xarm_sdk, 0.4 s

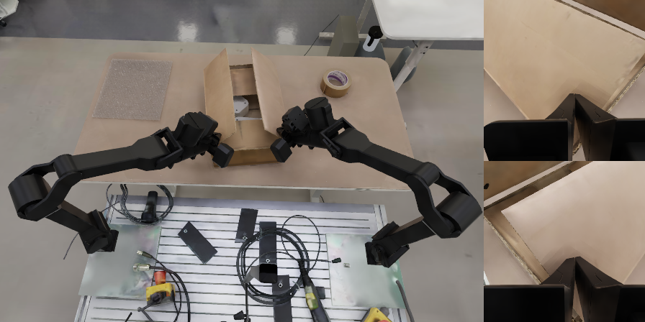R 324 -104 158, 48 63 -61, 80 -60 0, 0. L 298 78 157, 63 -47 -61, -60 -80 0, 0. Camera -152 -21 904, 44 3 -90, 5 -100 -1
right.set_servo_cartesian([323.6, -103.9, 157.9, 180.0, -52.5, 52.9])
right.set_gripper_position(0)
left.set_servo_cartesian([298.2, 77.6, 157.2, -179.5, -52.4, -37.3])
left.set_gripper_position(0)

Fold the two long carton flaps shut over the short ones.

right.set_servo_cartesian([324.5, -84.6, 143.7, 179.6, -50.1, 56.7])
right.set_gripper_position(4)
left.set_servo_cartesian([304.0, 57.8, 143.3, -179.4, -49.9, -40.9])
